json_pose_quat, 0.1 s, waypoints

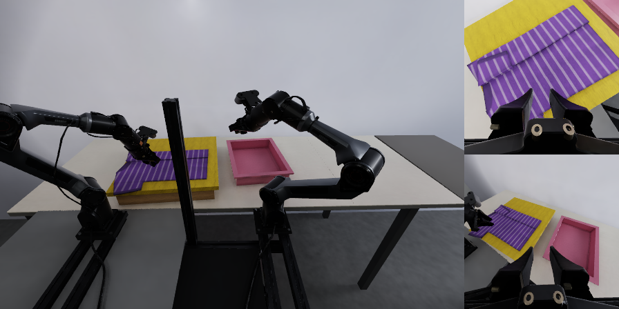R 167 -195 317, 67 42 -61, 53 -85 -1, 31. L 204 174 160, 47 -13 -87, -48 -87 -13, 31. Camera -518 -143 622, 86 -2 -52, -3 -100 0
{"right": {"position": [0.167, -0.195, 0.317], "rotation": [0.125, -0.863, -0.244, -0.425], "gripper": 0.031}, "left": {"position": [0.204, 0.174, 0.160], "rotation": [0.002, -0.933, 0.258, -0.251], "gripper": 0.031}}

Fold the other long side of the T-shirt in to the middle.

{"right": {"position": [0.167, -0.196, 0.317], "rotation": [0.125, -0.862, -0.249, -0.423], "gripper": 0.032}, "left": {"position": [0.166, 0.178, 0.143], "rotation": [0.138, -0.779, 0.583, -0.188], "gripper": 0.032}}
